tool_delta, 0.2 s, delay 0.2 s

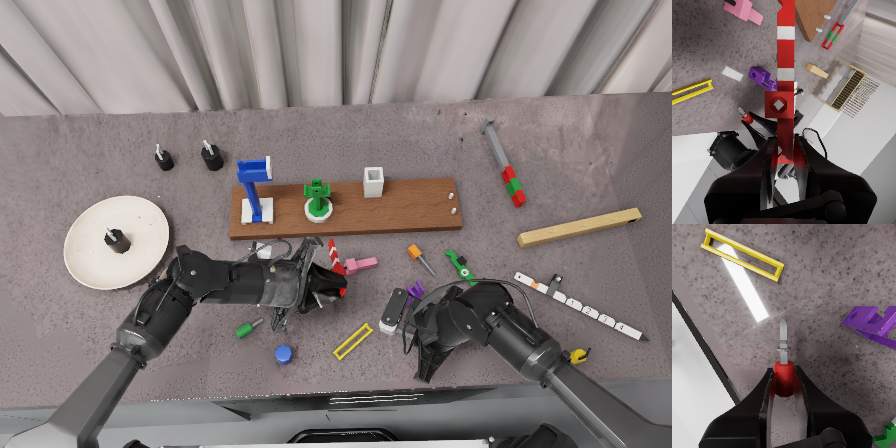R 143 799 186, -17 98 5, 41 2 91, 15. L 0 674 234, 85 52 14, 37 -75 55, 13. Camera 852, 0 89 45, 100 0 0

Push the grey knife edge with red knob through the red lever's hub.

R560510476501528480485 L499500501500500500487
